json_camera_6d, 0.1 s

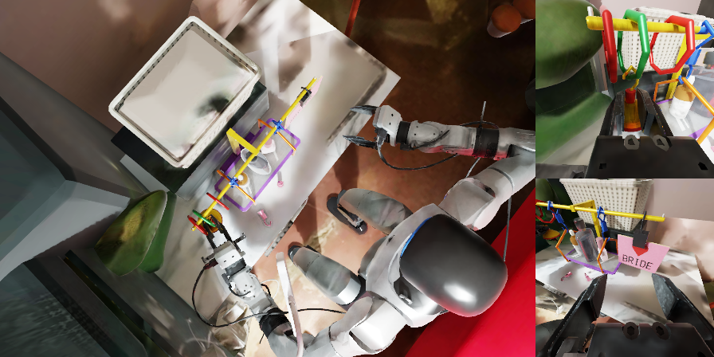R 190 -126 1004, -90 -22 38, 29 -95 13, 60. L -135 97 1009, -51 -86 7, 86 -50 10, 14. Camera 1170, 0 -14 -99
{"right": {"position": [0.190, -0.126, 1.004], "rotation": [-0.332, -0.232, -0.914, 0.291, -0.947, 0.134], "gripper": 0.060}, "left": {"position": [-0.135, 0.097, 1.009], "rotation": [0.048, -0.113, -0.992, 0.858, -0.505, 0.099], "gripper": 0.014}}

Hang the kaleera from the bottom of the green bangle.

{"right": {"position": [0.190, -0.126, 1.004], "rotation": [-0.332, -0.232, -0.914, 0.291, -0.947, 0.134], "gripper": 0.061}, "left": {"position": [-0.136, 0.097, 1.011], "rotation": [0.052, -0.118, -0.992, 0.855, -0.507, 0.105], "gripper": 0.000}}
